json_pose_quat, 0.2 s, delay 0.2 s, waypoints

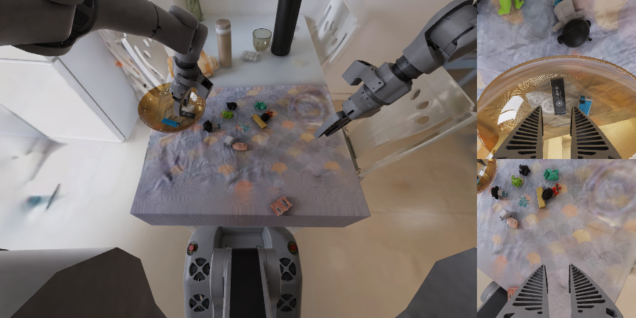R 435 -253 141, 3 35 -94, 40 -86 -31, 43. L 634 257 48, 12 32 -94, -94 35 0, 53. Base. Head 0 60. Camera 50 26 633, 51 -1 -86, 0 -100 0
{"right": {"position": [0.435, -0.253, 0.141], "rotation": [0.169, -0.964, -0.199, -0.050], "gripper": 0.043}, "left": {"position": [0.634, 0.257, 0.048], "rotation": [0.142, -0.563, 0.808, 0.098], "gripper": 0.053}, "base": [0.000, 0.000, 0.000], "head": [0.000, 1.043]}

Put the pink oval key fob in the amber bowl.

{"right": {"position": [0.436, -0.253, 0.141], "rotation": [0.172, -0.965, -0.195, -0.046]}, "left": {"position": [0.633, 0.251, 0.057], "rotation": [0.147, -0.563, 0.807, 0.098], "gripper": 0.054}, "base": [0.000, 0.000, -0.001]}
